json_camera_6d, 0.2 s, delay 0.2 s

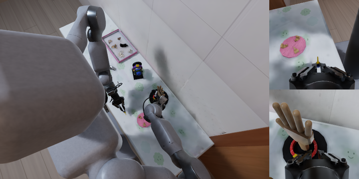R 198 92 1101, 32 -11 94, 78 59 -19, 16. L -73 161 1068, 40 79 46, -88 46 -3, 8. Camera 1105, 0 -38 -93
{"right": {"position": [0.198, 0.092, 1.101], "rotation": [0.536, -0.799, -0.274, 0.783, 0.591, -0.193], "gripper": 0.016}, "left": {"position": [-0.073, 0.161, 1.068], "rotation": [0.239, 0.396, -0.887, -0.885, 0.465, -0.031], "gripper": 0.008}}

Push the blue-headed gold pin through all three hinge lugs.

{"right": {"position": [0.204, 0.098, 1.105], "rotation": [0.325, -0.904, -0.278, 0.928, 0.362, -0.092], "gripper": 0.016}, "left": {"position": [-0.048, 0.151, 1.068], "rotation": [-0.039, 0.532, -0.846, -0.914, 0.324, 0.246], "gripper": 0.000}}
